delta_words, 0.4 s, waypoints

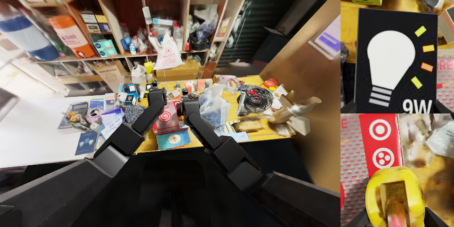R 83 490 304, -1 90 43, 100 -2 7, 52. L -79 488 367, -8 89 45, 98 0 18, 53. Base. Camera 617, 0 86 50, 100 0 0

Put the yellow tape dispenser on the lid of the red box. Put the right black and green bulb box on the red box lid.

R left 12 down 8 away 2 tipaway 1 ccw 2 close 41 L left 3 down 5 near 48 cw 1 close 40 B500500500
